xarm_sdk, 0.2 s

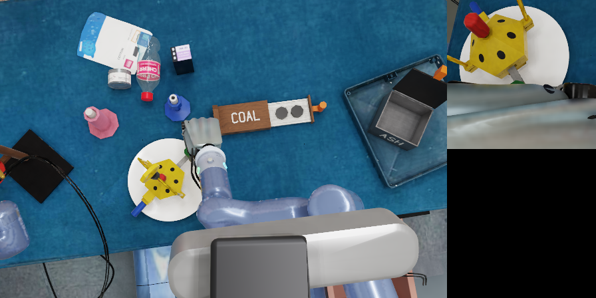R 407 74 85, -32 45 -83, 95 19 -26, 18, tips -33 85 129, -30 127 130, -28 83 92, -42 84 79, -72 97 92. L 383 545 153, 67 -30 -68, 16 95 -26, 34, tips 17 79 125, 15 136 127, 15 85 84, 29 85 71, 58 99 87. Camera 239 3 1121, 16 -1 -99, -6 -100 0
right.set_servo_cartesian([407.1, 73.5, 85.0, -162.6, -29.3, 92.9])
right.set_gripper_position(172)
right.move_thumb(-32.6, 84.8, 129.3)
right.move_index(-30.2, 127.1, 129.9)
right.move_middle(-27.8, 83.3, 91.9)
right.move_ring(-42.0, 84.3, 78.6)
right.move_little(-71.6, 97.4, 92.5)
left.set_servo_cartesian([383.2, 545.0, 152.5, -159.5, 43.1, -175.4])
left.set_gripper_position(318)
left.move_thumb(17.1, 79.3, 124.6)
left.move_index(14.9, 135.7, 127.1)
left.move_middle(15.0, 84.9, 84.4)
left.move_ring(29.2, 85.2, 71.0)
left.move_little(57.8, 98.8, 87.2)

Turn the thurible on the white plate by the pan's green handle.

right.set_servo_cartesian([397.3, 62.8, 85.1, -162.8, -28.9, 83.3])
right.set_gripper_position(0)
right.move_index(-30.2, 127.0, 129.9)
left.set_servo_cartesian([383.3, 544.9, 152.5, -159.5, 43.1, -175.4])
left.set_gripper_position(380)
left.move_thumb(17.0, 80.0, 124.3)
left.move_index(14.9, 135.5, 127.1)
left.move_little(57.8, 98.7, 87.2)
